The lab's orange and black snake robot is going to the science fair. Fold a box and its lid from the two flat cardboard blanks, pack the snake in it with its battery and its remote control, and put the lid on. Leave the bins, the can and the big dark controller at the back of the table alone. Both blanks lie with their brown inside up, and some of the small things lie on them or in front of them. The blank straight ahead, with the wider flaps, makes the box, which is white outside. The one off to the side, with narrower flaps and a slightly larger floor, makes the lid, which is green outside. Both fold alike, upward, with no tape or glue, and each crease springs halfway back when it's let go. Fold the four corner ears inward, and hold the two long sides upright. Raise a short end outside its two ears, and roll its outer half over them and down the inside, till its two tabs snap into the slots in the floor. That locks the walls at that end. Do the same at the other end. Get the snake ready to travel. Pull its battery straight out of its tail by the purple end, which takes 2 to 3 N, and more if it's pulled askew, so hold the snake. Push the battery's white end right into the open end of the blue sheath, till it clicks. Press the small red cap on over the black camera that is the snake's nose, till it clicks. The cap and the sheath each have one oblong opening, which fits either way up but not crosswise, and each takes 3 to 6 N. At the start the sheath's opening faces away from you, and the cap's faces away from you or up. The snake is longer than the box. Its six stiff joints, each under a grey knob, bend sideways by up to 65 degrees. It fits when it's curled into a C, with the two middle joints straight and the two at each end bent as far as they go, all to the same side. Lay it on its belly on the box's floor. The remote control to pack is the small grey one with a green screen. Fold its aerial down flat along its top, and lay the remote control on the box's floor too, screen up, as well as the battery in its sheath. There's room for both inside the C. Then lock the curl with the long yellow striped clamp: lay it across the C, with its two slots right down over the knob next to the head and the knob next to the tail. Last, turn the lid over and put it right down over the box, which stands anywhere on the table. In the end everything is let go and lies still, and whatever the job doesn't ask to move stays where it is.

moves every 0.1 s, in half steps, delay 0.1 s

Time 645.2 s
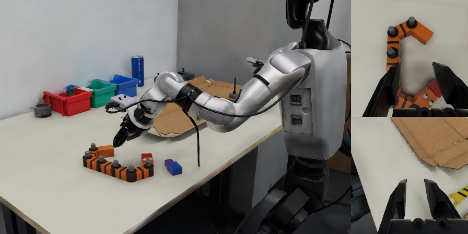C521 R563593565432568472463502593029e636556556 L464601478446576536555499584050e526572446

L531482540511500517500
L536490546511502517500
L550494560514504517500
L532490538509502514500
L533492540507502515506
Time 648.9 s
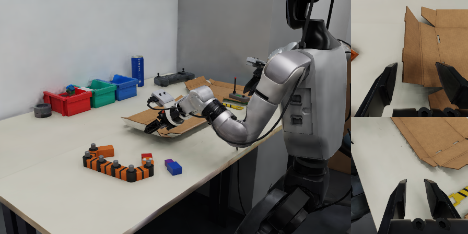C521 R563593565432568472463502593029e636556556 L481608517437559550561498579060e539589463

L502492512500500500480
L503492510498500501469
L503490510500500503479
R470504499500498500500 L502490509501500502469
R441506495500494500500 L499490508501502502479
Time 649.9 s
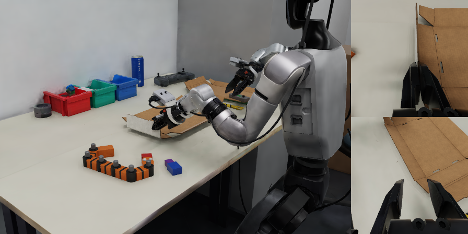C521 R544593563433566467456501590039e619563561 L482608518437560550561499579002e540589463

R436524502502494493511 L529496488501518502499
R438520500500496494506 L537498485503522500499
R469516503502498496511 L547496487502526499499
R491508505502500496511 L554496483502530499499
R500502503502498499506 L556496482502530499499
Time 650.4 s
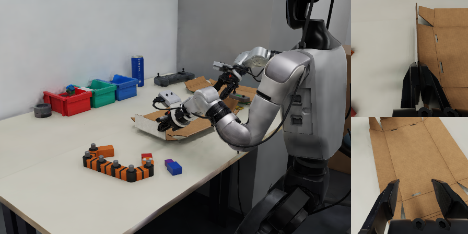C521 R534597563436568465454503589058e607565562 L490608514445560558573500569002e541589456

L550496484504528499499
R497496500 L541496489504524499499
R496494498 L526496494504514499499
R496496498 L520496496502510499499
L518498493502510499499
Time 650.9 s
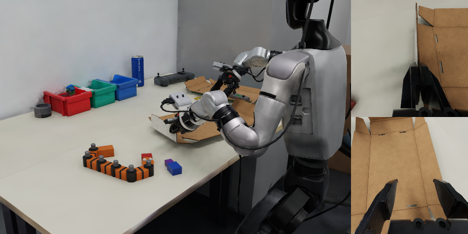C521 R534597563436568465454503589059e607565562 L497607511454560566582499557002e543588447

L519500489502510499499
L518500490502510499499
L518498493502508499499
L516498491502508499499
L515500490502508499499
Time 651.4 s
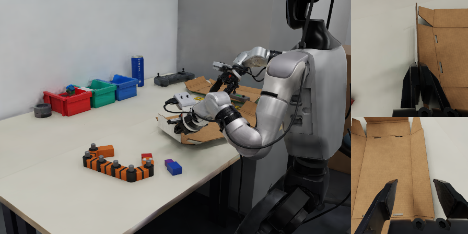C521 R533597563436568464453502588059e607565562 L501607510460560569586499551002e543587443

L508498494
L502498496
hold
hold
L499500496
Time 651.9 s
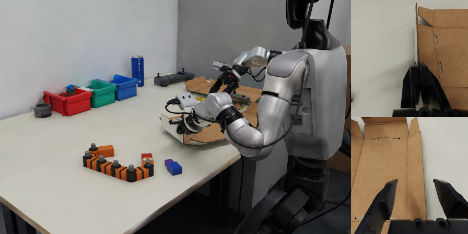C521 R533597563436568464453502588059e607565562 L503607509462560571588499548002e544587441

L499500496
hold
hold
hold
hold
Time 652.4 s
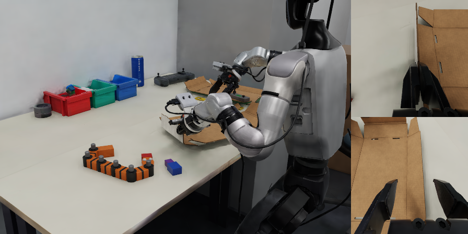C521 R533597563436568464453502588059e607565562 L503607509462560571588498548002e544586441

hold
Le487482482
Le473462465
L504504502e462446458
L508504506e467448467
L503502500
L497502497
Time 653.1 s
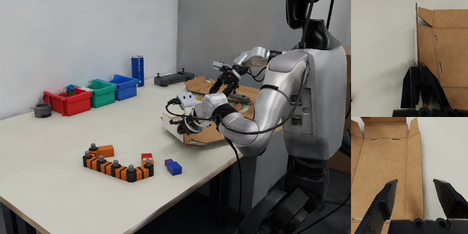C521 R533597563436568464453502588059e607565562 L503607509463559572588498547002e539580435

L492500494
L491500492
L493500495
L496500498
hold
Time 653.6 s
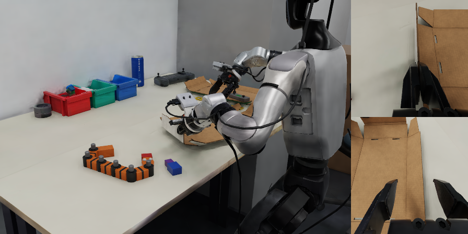C521 R533597563436568464453502588059e606565562 L503607509462560571588498548002e538578434

hold
R483524496497500487500
R466548494492500472500
R468568496492502465500
R483580504493504467500
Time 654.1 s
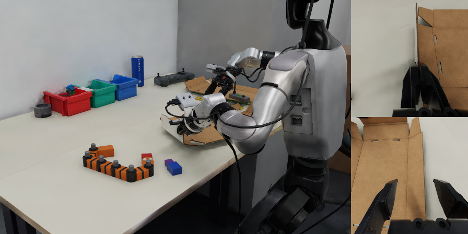C521 R528600561442572461452508587059e600565561 L503607509462560571588498548002e538577434

R500580503496504480500
R507576502499502490500
R513546497
R511522491
R511506485
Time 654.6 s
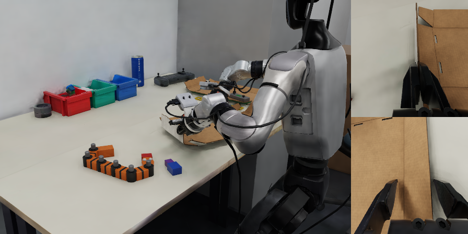C521 R527614560450577460455516588059e591568557 L503607509462560571588498548002e538577434

R509500482
R510492481
R509484479
R507480481501500502500
R505480481503498503500
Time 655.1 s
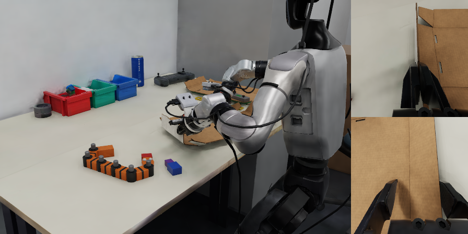C521 R529613558450578462455514588059e595569558 L503607509462560571588498548002e538577434

R505484481504498505493
R505486481504498505493
R506488479505498506485
R506490476507498505488
R506492476508498506483
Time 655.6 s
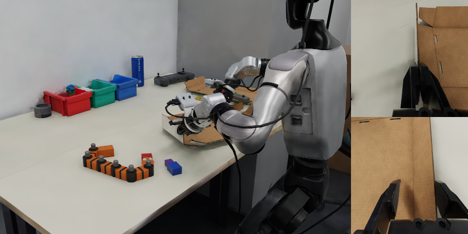C521 R530610556447579468455505589044e600569559 L503608509462560571588498548002e538577434

R508496475507498505488
R505498481503498503484
R503500487500498503489
R499502498498498501489
R495502504497498500494
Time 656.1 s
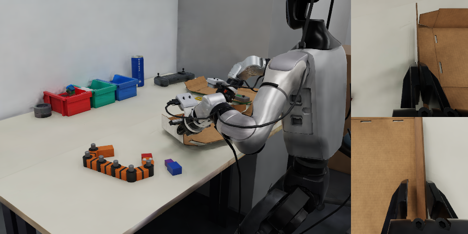C521 R531609555444578472455500589023e602570559 L503608509462560571588498548002e538577434

R495502507496498498492
R497504505499498498495
R497504505500498500491 L503494500
R497504505500500500493 L504490502
R498502501499500498489 L504492502
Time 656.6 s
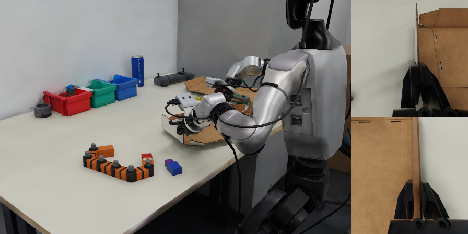C521 R530609556444578471454501589009e601569559 L503607509462560571587498549002e538577434

R500502497499498498492 L504496502
L504498502
L504500502
hold
R500502500499500498498 L503500500500500500540
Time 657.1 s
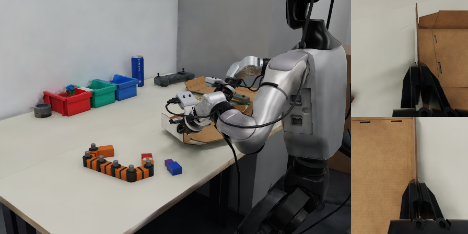C521 R529609556445578469453502588002e600569559 L503606509461560570587499549002e537577434

R502500499497500497498 L503500500500500500540
L504484505499504498540
L505474509497506497527
L505470509495508497514
L504478505495506497505
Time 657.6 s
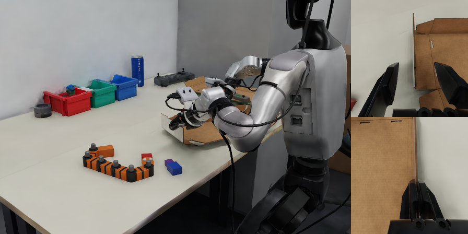C521 R530609556446578469454503589002e600569559 L503602510463559572588498547057e536576435

L503484500495504497500
L503488500496504498500
L501488502
L501488502496504498500
L500488500
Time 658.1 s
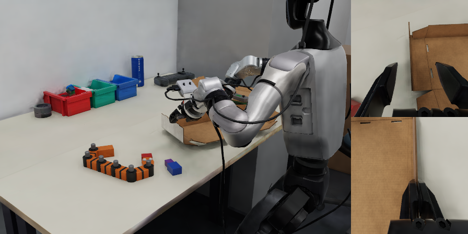C521 R530609556446578469454503589002e600569559 L504598512467561572590498543060e532574437

L499490498
L497498497
L497502497
L496504495
L496504495
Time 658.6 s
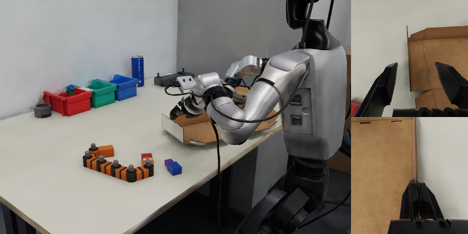C521 R530609556446578469454503589002e600569559 L504596512468561572591498542060e531573438

L496502495
L496502495
L497502497
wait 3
L482504523496502498500
L463510546493504498500
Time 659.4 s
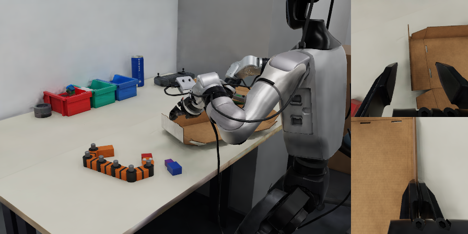C521 R530609556446578469454503589002e600569559 L503596513468562572591498542060e530573439

L454520560489504496500
L469530534488502495500
L466530534486502496500
L461524543486502496500
L450522558487502497500
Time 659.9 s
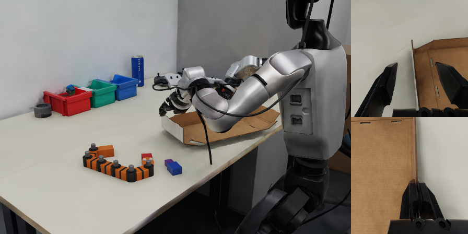C521 R530609556446578469454503589002e600569559 L495597524472566569592498539060e523571452

L463524536489500496500
L461524535489502496500
L457518549490504498500
L446518561489504499500
L461520535490502501500
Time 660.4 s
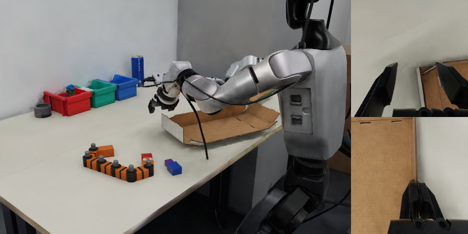C521 R530609556446578469454503589002e600569559 L487600536477572566593497537060e519566467

L478546505491500502500
L495566497
L501550504
L511526485
L525510468
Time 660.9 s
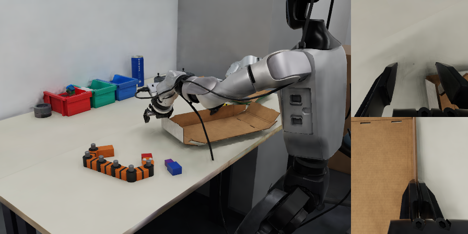C521 R530609556446578469454503589002e600569559 L483610538476574563593497538060e520566473

L544504463
L549490472
L550484479504504502500
L550482484504504502500
L545482467508498504500
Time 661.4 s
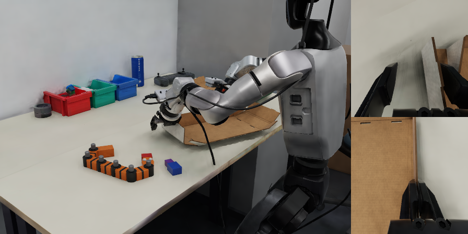C521 R530609556446578469454503589002e600569559 L490613528475575561592500538060e522571460

L540484448511490504500
L529482460511492504500
R500502506 L526482465511492504500
R501502504 L519480466512490505500
L518484462512490505500
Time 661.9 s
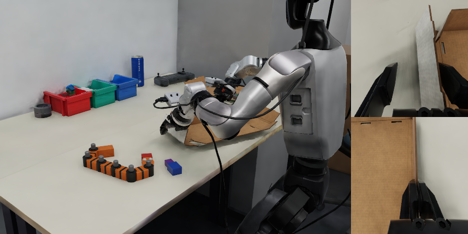C521 R530609556446578469453503588002e600569559 L497612517469572562589499545060e527575448

L512480474512492505500
L508482491508496504500
L507488502505498503500
L504494505504500502478
L507498505503500500478
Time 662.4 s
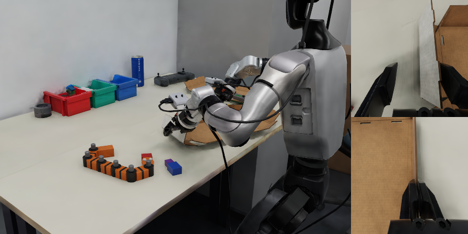C521 R530609556446578469454503588002e600569559 L499610512464568564587499549055e531576441

L507498505502500499469
L508500504500500500480
L507500502500502500471
L505498503503502500480
L503500503502502499493
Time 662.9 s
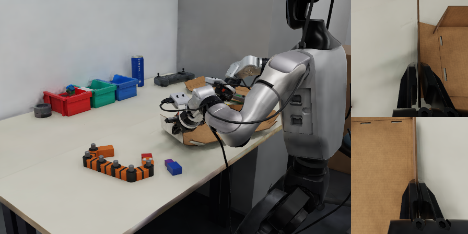C521 R530609556446578469453503588002e600569559 L500609513465568564587498549005e531576441

hold
hold
hold
L501496502493500516499
L505494503485498528499
L509492505481500537499
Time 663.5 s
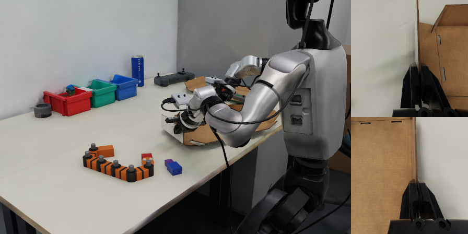C521 R530609556446578469453503588002e600569559 L501610513462568563587503549003e531577442

L509492505480500538499
L511492507480500538499
L511492507478500539499
L511492507480500538499
L511492507480502538498
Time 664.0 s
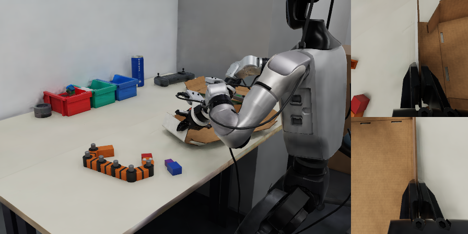C521 R530609556446578469453503588002e600569559 L503608514444564553582534546003e531580447

L508494504488502526498
L504496502493502514498
L503496503
L503498503
hold
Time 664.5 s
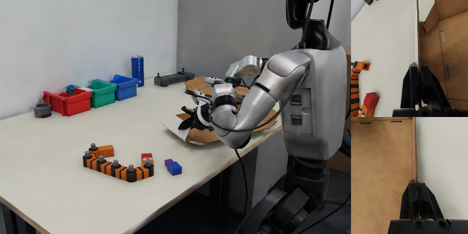C521 R530609556446578469453503588002e600569559 L504608514436559549576548543003e532582450

hold
hold
hold
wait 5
L512492474507500486525
L523486447511498473525
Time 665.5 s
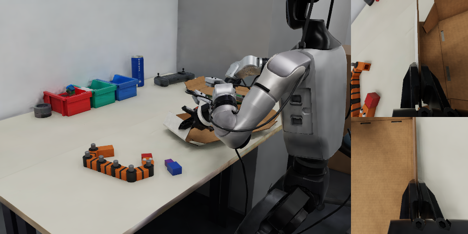C521 R530609556446578469454503589002e600569559 L504607514435558549576549543006e532581449

L524490451509500474516
L524488454510502471512
L524490441510502465510
L502498431512508458515e520426405
L477502438515514456510e519414416
